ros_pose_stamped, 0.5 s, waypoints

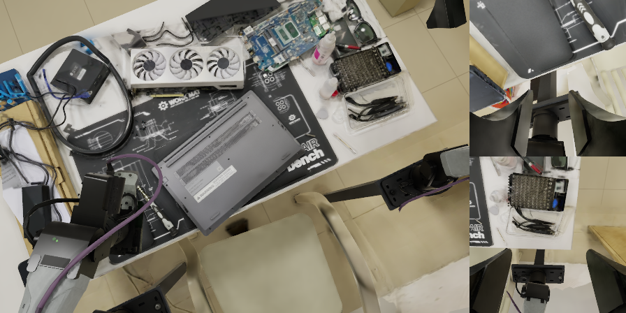R 272 -438 304, 46 1 -89, 1 -100 -1, 87. L 167 295 107, 13 -2 -99, -48 -88 -5, 42. Camera 106 67 812, 17 -8 -98, -42 -91 0
right_pose: {position: {x: 0.2722, y: -0.4381, z: 0.3039}, orientation: {x: -0.971, y: -0.005, z: -0.238, w: 0.005}}
right_gripper: {position: 0.0870}
left_pose: {position: {x: 0.1672, y: 0.2946, z: 0.1066}, orientation: {x: -0.967, y: 0.247, z: -0.066, w: 0.007}}
left_gripper: {position: 0.0416}

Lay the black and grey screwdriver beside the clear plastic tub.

right_pose: {position: {x: 0.2721, y: -0.4380, z: 0.3040}, orientation: {x: -0.971, y: -0.005, z: -0.238, w: 0.005}}
left_pose: {position: {x: 0.1709, y: 0.2326, z: 0.0959}, orientation: {x: -0.995, y: -0.005, z: -0.097, w: -0.018}}
left_gripper: {position: 0.0406}
